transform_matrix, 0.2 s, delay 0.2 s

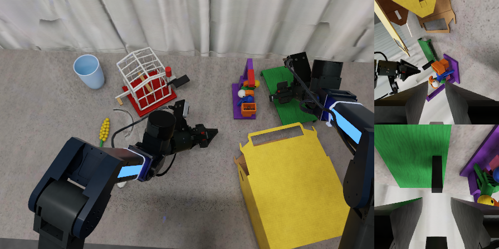R 583 -278 112, 63 16 -76, -25 97 0, 37. L 432 -51 121, 41 -79 -46, 23 57 -79, 27. Camera 138 -3 873, 39 2 -92, 2 -100 -2
right matrix: -0.736 -0.254 0.628 0.583 -0.196 0.967 0.162 -0.278 -0.649 -0.004 -0.761 0.112; gripper: 0.037
left matrix: -0.882 0.230 0.411 0.432 -0.218 0.573 -0.790 -0.051 -0.417 -0.787 -0.455 0.121; gripper: 0.027

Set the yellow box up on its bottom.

right matrix: -0.736 -0.254 0.628 0.583 -0.196 0.967 0.162 -0.278 -0.648 -0.004 -0.761 0.112; gripper: 0.038
left matrix: -0.967 0.187 0.175 0.402 -0.105 0.338 -0.936 -0.073 -0.234 -0.923 -0.307 0.124; gripper: 0.029
